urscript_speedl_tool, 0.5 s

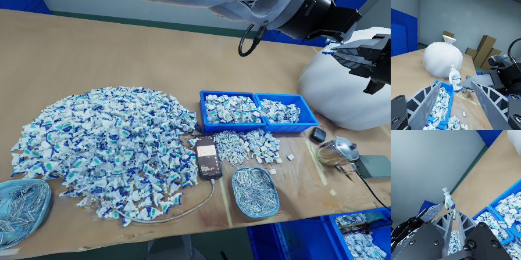R 332 126 299, -29 38 88, 60 79 -14, 5. L 301 109 310, 95 27 17, 26 -31 -92, 59. Camera 470, 13 86 49, 99 -15 0

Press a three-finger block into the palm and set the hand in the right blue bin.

speedl(in_tool([0.004, 0.027, 0.007, -0.07, -0.05, 0.01]), a=5) # right
rq_move(255) # right
speedl(in_tool([0.000, 0.000, -0.001, -0.01, -0.01, 0.00]), a=5) # left
rq_move(71) # left
